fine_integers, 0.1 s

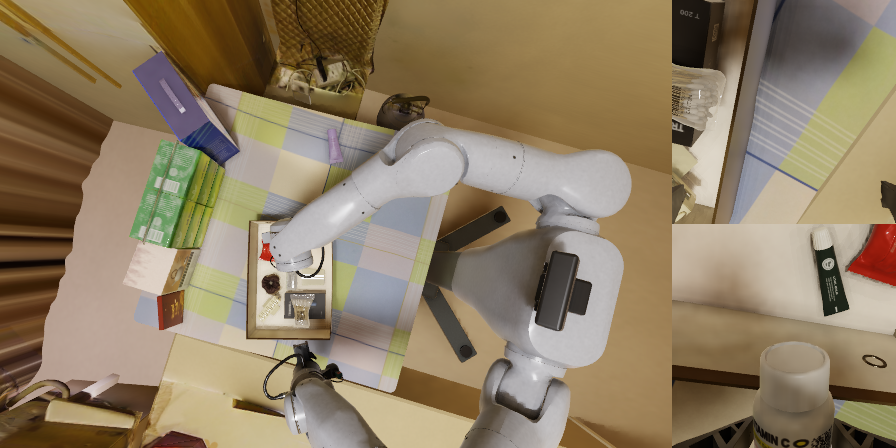R 521 13 180, 20 -14 -97, 88 45 12, 27. L 388 339 192, 17 -1 -99, -49 87 -9, 76. Camera 384 30 1134, 2 -6 -100, -96 -28 0
52055,1340,18019,15226,24613,-209,2704,38819,33943,19242,-7652,28774,-741,7595

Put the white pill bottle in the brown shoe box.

51466,2746,11176,17018,23583,-295,0,38819,33942,19241,-7673,28767,-732,7678
